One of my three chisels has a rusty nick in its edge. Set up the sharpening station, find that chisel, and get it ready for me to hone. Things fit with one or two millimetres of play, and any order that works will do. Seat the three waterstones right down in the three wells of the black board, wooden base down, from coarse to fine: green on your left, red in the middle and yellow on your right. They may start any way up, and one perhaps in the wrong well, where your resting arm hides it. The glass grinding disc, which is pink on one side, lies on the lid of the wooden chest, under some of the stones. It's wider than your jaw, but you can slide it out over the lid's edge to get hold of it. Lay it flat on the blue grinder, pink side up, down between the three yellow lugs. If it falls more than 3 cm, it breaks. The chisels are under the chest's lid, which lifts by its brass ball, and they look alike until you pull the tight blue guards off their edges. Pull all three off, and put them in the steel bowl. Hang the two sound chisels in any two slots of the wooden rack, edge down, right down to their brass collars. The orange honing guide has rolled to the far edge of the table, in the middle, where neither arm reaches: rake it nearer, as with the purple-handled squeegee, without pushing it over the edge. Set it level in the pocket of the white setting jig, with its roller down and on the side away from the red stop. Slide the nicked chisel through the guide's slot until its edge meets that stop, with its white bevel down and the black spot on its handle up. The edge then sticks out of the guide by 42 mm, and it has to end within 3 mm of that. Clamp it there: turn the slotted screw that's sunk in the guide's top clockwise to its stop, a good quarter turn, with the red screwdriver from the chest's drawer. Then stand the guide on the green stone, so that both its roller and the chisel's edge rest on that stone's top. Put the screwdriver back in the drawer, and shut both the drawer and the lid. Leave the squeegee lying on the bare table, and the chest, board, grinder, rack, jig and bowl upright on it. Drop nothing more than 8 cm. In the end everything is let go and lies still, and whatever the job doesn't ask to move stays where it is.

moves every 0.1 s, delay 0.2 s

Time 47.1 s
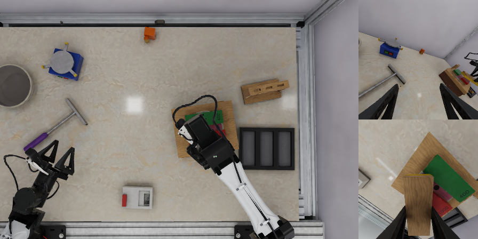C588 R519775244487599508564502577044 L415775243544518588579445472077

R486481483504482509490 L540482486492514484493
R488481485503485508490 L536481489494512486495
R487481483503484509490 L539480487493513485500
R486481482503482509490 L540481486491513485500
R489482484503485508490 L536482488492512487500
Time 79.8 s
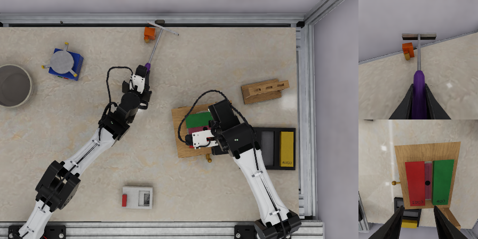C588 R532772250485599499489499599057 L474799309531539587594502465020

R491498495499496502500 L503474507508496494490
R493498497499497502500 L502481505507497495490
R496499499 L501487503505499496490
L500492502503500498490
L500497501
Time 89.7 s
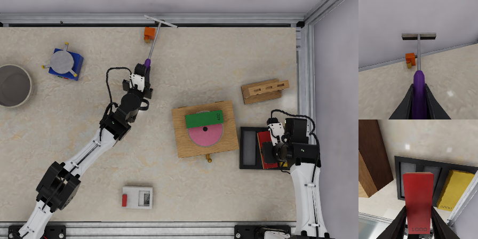C588 R580792239487599501599513507044 L475792311530530591595500469020

R508507504504507499490
R505507503504505498490
R505507502503504498490
R505508501502504498490
R504508501502503499490
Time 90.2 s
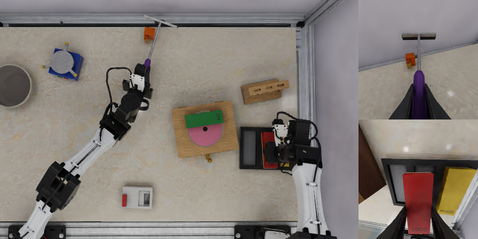C588 R582796239488599503599512500044 L475792311530530591595500469020

R504509501502503499490
R504508500501503499490
R505505500501503499490
R504502500501503499490
R504501499501503499490
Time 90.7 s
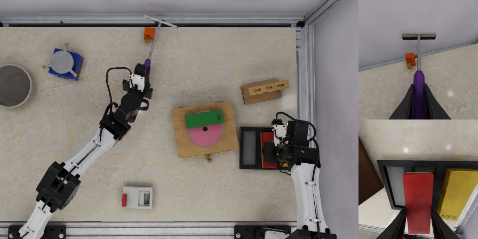C588 R582799239488599504599512500044 L475792311530530591595500469020

R504501499501503499490
R504501498
R503500499
R502498500
R501497501
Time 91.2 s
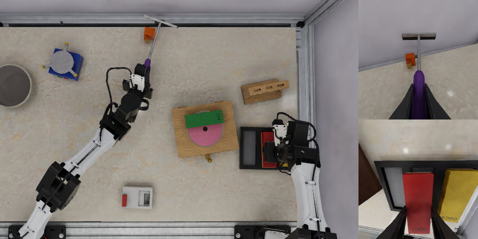C588 R583800239488599504599512498044 L475792311530530591595500469020

R501496501
R501497500
R500496500
R500497500
R500498500
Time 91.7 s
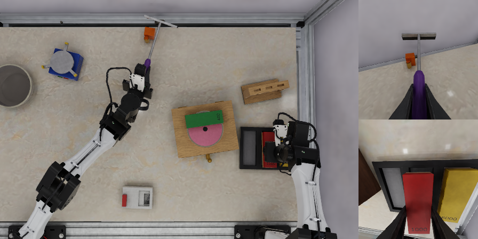C588 R583799239488599505599512497044 L475792311530530591595500469020

hold
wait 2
R500504500498499500490 L499512500497499501490
R500508500497500501490 L498524501494498502490
R500510500497500501490 L498533502492498503490
R500513500497500501490 L497544501490498503490
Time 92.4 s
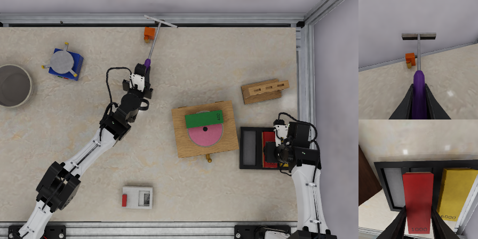C588 R583799239489599506599512497044 L475792311530530590595500469020

R501513500 L496552499489498504490
R503512500 L496560497487499505490
R507510500498500499490 L496559495488499506490
R510508501498500498490 L497551496489499505490
R510508501498499497490 L496544496491499504490
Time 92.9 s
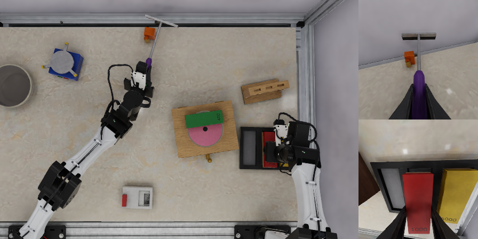C588 R584800239488599505599512496044 L476796312528536589595499470020

R510509501498499496490 L497541496492500503490
R507508501498498494490 L497540496492500503490
R505508501498498491490 L497540496493500503490
R501509502498498491490 L497540496493499503490
R498509503498497491490 L496539496494499502490
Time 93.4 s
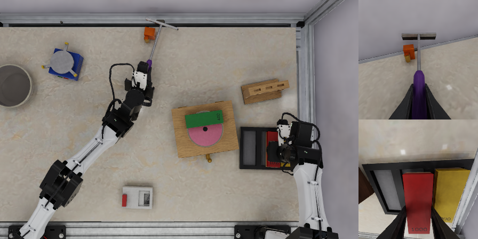C588 R587801239494600505600507494044 L476799312527540588595500470020

R492508508500497493490 L496537497494499502490
R489507513501497495490 L497535497495500502490
R490507514502498497490 L497535497495500502490
R492506515503499499490 L497535497495500502490
R494504514505499500490 L497535497495500502490
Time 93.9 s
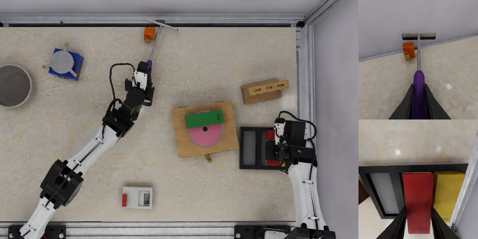C588 R586801241501600506600499497044 L475800311527541587595500470020

R494505514507499500490 L497531497495500502490
R494506509508499500490 L497520498497500501490
R493507504508498500490 L498505500
R493507500507498500490 L498502500
R493509496505498501490 L498502500
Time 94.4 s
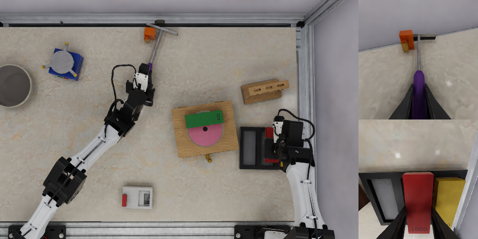C588 R586803243502599513600499497043 L475808310527545585595500470020

R493510492501498501490 L498502500
R492510489498498501490 L498502500
R492513487495498501490 L498502500
R492514485493498501490 L498502500
R492516482491498501490 L498502500
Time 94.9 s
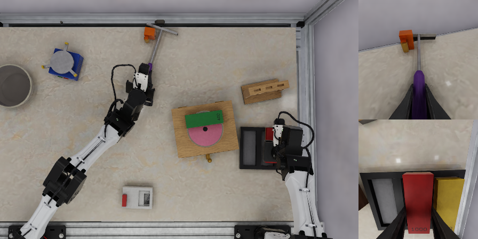C588 R586803243503598520600498496043 L475808311527545585595500470020

R492518480490498501490 L498502500
R492519478489498501490 L498502500
R492519479490498501490 L499502499
R492518479490499501490 L500502499
R492518479490499501490 L500502498
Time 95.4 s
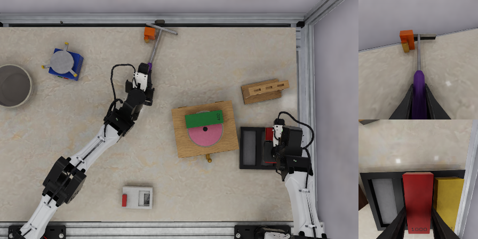C588 R586803243503598520600498497043 L475808311527545585595499470020

R492518479489499502490 L501502498
R492518479489499502490 L501502498
R492518479489499502490 L501502498
R492518479489499502490 L501502498
R493517479489499502490 L501502498
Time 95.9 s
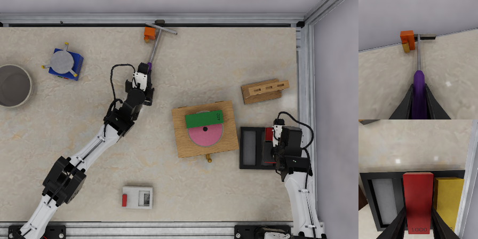C588 R586803243504598521600497497043 L475808311527544586595499470020

R494517480490499502490 L501502498
R494517479489499502490 L501502498
R494517479489499502490 L501502498
R494517480490499502490 L500502498
R493518479489499502490 L500502499
R494517479489499502490 L499502499
R494516481490499502490 L499502499
R494517480490499502490 L499502499
R494517479489499502490 L499502499
R494517480490499502490 L499502499
R494516481490499502490 L499502499
R494517480489499502490 L499502499
R494516481490499502490 L499502499
R494517480490499502490 L499502499
R493518479489499502490 L500502499
R494517480490499502490 L500502499
R494516481490499502490 L500502499
R494514482491499502490 L495503493
R495511484492499501490 L491503487
R495510485492500501490 L484504474
R496509486493500501490 L481504466
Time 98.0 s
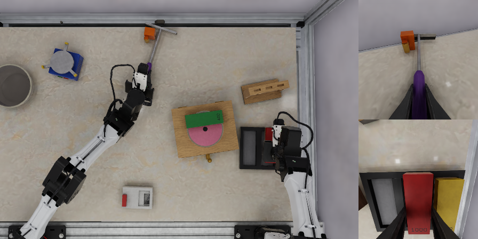C588 R586803243504598521600497497043 L474808310527544586595499470020

R496509486493500501490 L485503473
R496507488494500501490 L486503471
R497505489495500501490 L487503468
R497504490495500501490 L488503468
R497503491496500501490 L487503465
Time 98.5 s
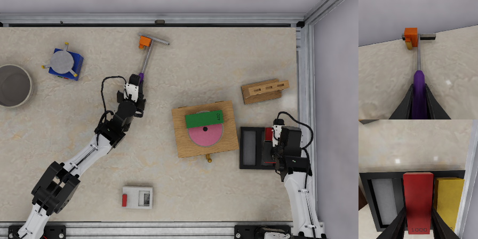C588 R586803243504598521600497497043 L466808299527544586595499470020

R498501493496500501490 L487503464
R498500493497500501490 L488503467
R498498495 L487503465
R499496497499500501490 L486503464
R499495499 L487503468
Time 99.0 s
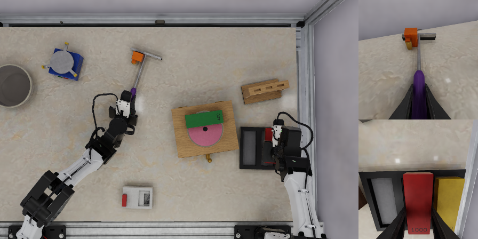C588 R586803242504598520600497497043 L460808286528544585595500469020

R499494499 L486503466
R498493500499500502490 L485503465
R498493500 L486503468
R497492499498500503490 L485503466
R496491499497499504490 L485503465
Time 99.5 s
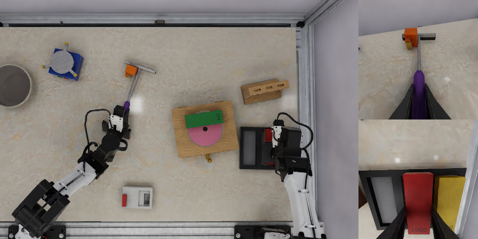C588 R586803242504598519600497497043 L453808273528544585595500469020

R496491499497499504490 L486503469
R496491500497499505490 L484503466
R497492502497499505490 L484503466
R498492505499499505490 L485504469
R497493505498499505490 L484504466499497501490
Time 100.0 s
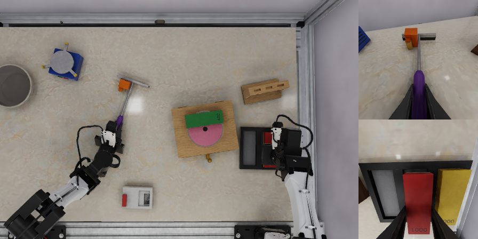C588 R584802238500599513600500497043 L448808260528544585595499469020

R496493505498499505490 L483504465499497501490
R497493506498499505490 L484504469498497501490
R497493505498499505490 L483504467
R497494504498499506490 L482503466
R497494504498498505490 L484503470
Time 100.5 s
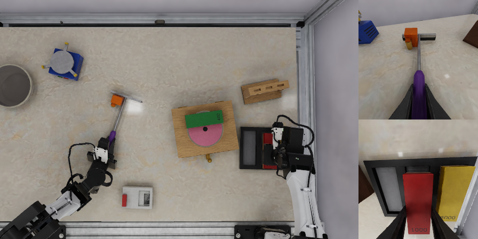C588 R584801238497600509600504496043 L442809248528544585595500469020

R496494504498498506490 L482503467
R496493504498498506490 L482503467
R497494505499498505490 L483503471
R498494506499498504490 L483503472
R498496506500498503490 L484503474
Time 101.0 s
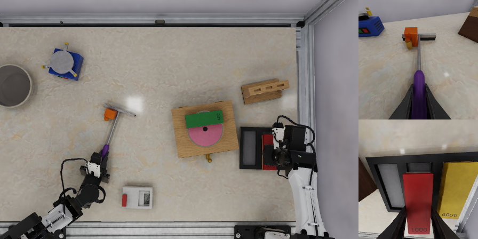C588 R583800236492600505600508495043 L435809234528545585595500469020

R498496507501498503490 L484503474
R499496507502498503490 L485503476
R499496507502498502490 L495490490501497500490
R499496507 L503476501502497500490
R499497506 L509468509503497499490
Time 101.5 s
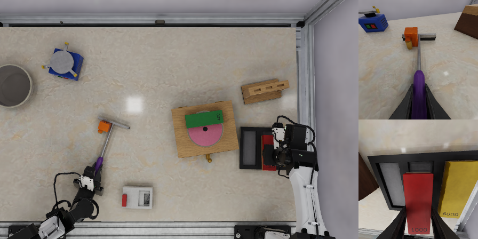C588 R583800237490599504599510496043 L431809225528545585595500468020

R499499503 L505456515506497497490
L500450520508497496490
L497457519507497496490
L489467525506499497490
L483479529503501498490
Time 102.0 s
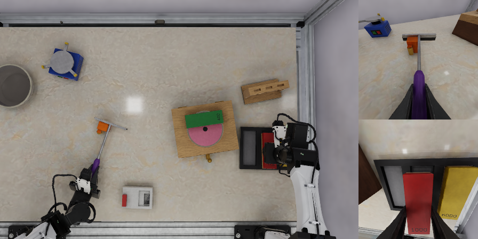C588 R582799238490599505599511497043 L429798226527543586595500470020

L477484533
L475483533502504498490
L479482532503506498490
L480481533503507497490
L493480524504508497490
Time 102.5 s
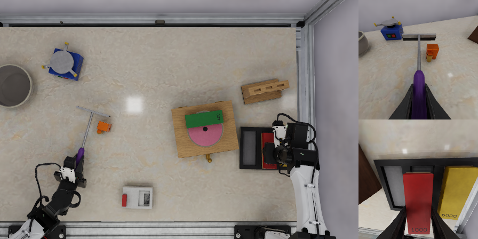C588 R582799238490599505599511497043 L415797236521546586597501475020

L493479526505508497490
L492477531507509497490
L487474537508507496490
L485480540508506497490
L491485539509508497490
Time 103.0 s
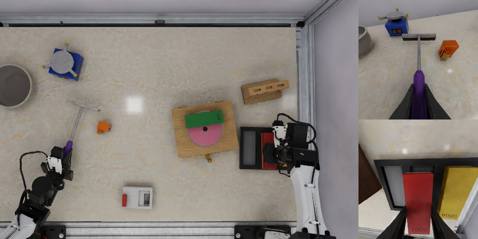C588 R582799238490599505599511497043 L403800242522552583597501474020

L499494533510508497490
L505494530513507496490
L510491527515506496490
L509492522513505497490
L507492519512503497490
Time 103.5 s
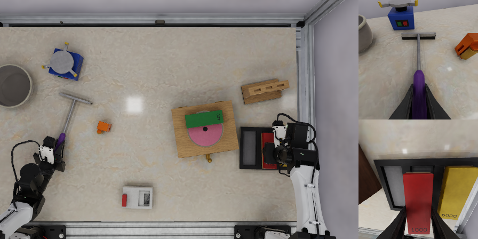C588 R582799238490599505599511497043 L399808248525554580596499470020

L506492516510503498490
L505493514509502498490
L504496512507502499490
L503499510506502499490
L503503508504501499490
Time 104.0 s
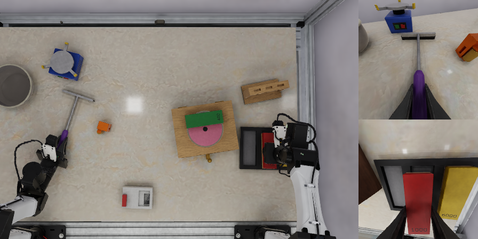C588 R582799238490599505599511497043 L400809250528548583595499469020

L502506507
L501507505
L501508503
L500509502
L500509502
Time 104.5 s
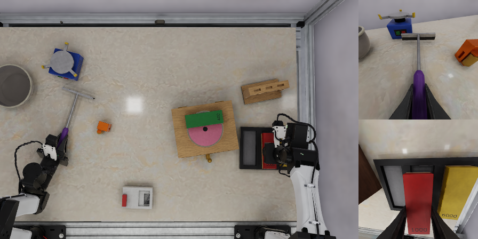C588 R582799238489599505599511497043 L400808252529542586595500468020

L500509501497501501490
L500509501497501501490
L500509501497501501490
L500509501497501501490
L500509501497501501526
L500509501497501501526
L500509502497501501525
L500503503
L500503503
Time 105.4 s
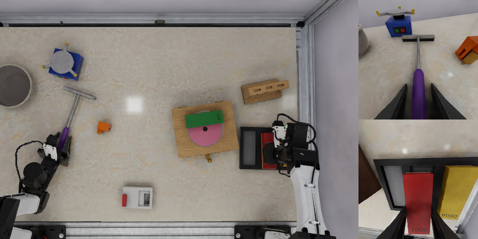C588 R582799238489599505599511497043 L400809252529544585595500468044

L500503503
L500503502
R501503502501500501490 L501488501
R501507503502501502490 L501473499500499500500
R501507504 L500472498
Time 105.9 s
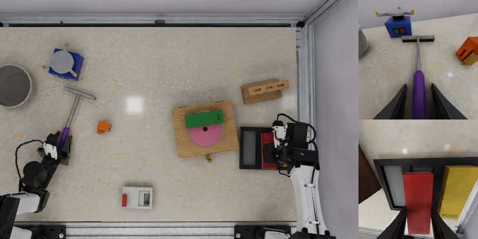C588 R582799238489599505599511497043 L401809253530544585594500467045

R501508504 L503462501501499499500
R501508506 L506462503499499499500
R500508505 L510460505496500499500
R500507504500501502490 L514456509496500499500
R502505505 L519466507490500499500
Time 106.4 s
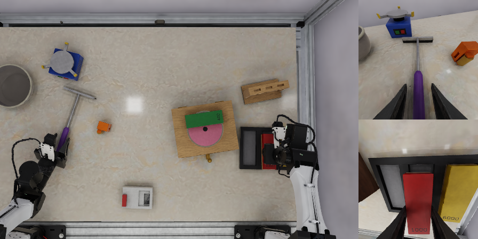C588 R583801237489599505599511497043 L401800251529550582594499467045

R504504505 L520478504485500500500
R508504506501501500490 L521483503483499501507
R512504506 L520483503483499501507
R513504507501501496490 L520483503483498502507
R515503507501501494490 L520485503483498502500
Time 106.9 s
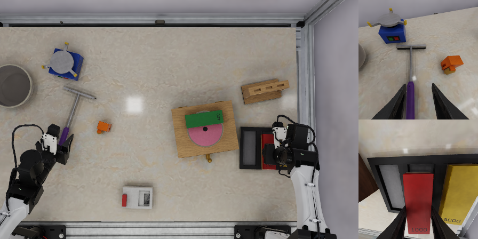C588 R583802237487599505599513497043 L408792254531564570593494464051

R512503507501501491490 L520489503482498503500
R510502507501501489490 L519491502482498503500
R508503508501500487490 L520491502483498504500
R509503509502501486490 L520490503485498505500
R505503515504501488490 L521491503485498506500
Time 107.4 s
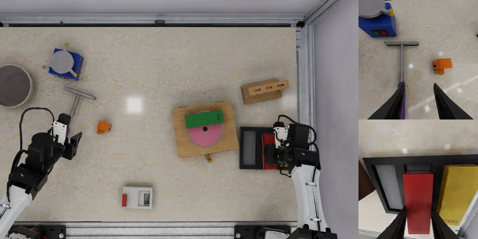C588 R584802237491600504600509498043 L415790256528581551593490465054

R502502520506502491490 L521491503485498506500
R501500523507502493490 L520491504485498506505
R500499523508502496490 L520491503485498507505
R500499522510502497490 L520492502485498507500
R499498519511501498490 L521493502485498508500
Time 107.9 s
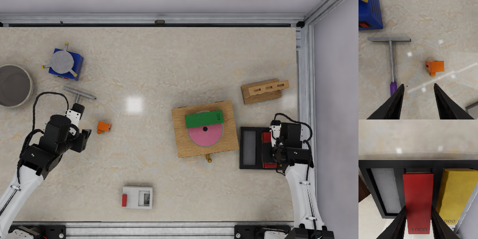C588 R584803239499600506600501499043 L423789257521593530594489467058

R499499514511501498490 L520495501486498509500
R499499513513501498490 L520497500486498509500
R499501509512501499490 L519499499486499510500
R499503506510501499490 L518499498486499510500
R499502505508501499490 L512497497490499508500
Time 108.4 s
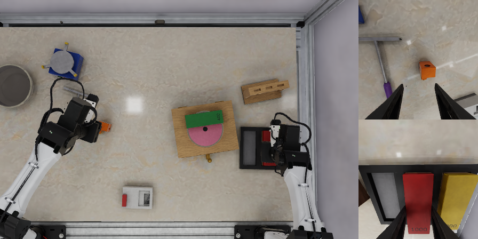C588 R584804240500599513600500499043 L431790260512599509595492469058

R499503502504501499490 L508496495493499507500
R499504499501501499490 L505494494495498506500
R499505496499501499490 L507492498498499505500
R498506494498501499490 L509494501499499504500
R498508491497501499490 L509496500499499504500
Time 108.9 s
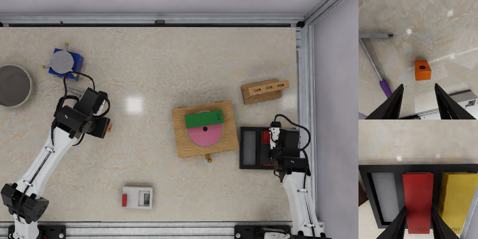C588 R584805240501598517600500498043 L434791260505600496595494470058

R498509489496501499490 L509495501499499504500
R498511486495501499490 L509495501499499504500
R498511486494501500490 L507494501501500503500
R498511486494501500490 L505494499
R498511487494501500490 L504493499503500502500
